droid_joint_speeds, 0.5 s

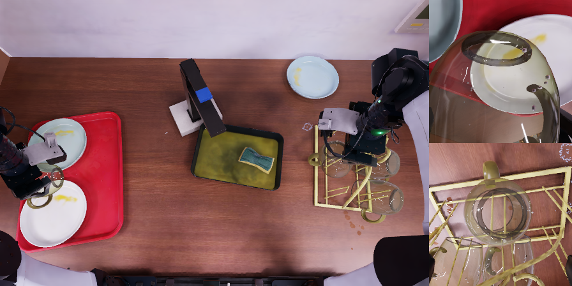R joints -11 109 106 -85 6 -84, 355 -327 189, 0 -12 -99, 96 -28 4, 95. L joints 33 111 92 -75 -15 77, 265 473 117, -20 17 -97, -71 -71 2, 91. Camera 149 -1 707, 36 1 -93, 2 -100 0

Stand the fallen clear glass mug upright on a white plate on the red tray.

[0.00, 0.00, 0.00, 0.00, 0.00, 0.00, 0.00, -0.18, 0.00, -0.35, -0.04, -0.54, -0.30, 0.47]
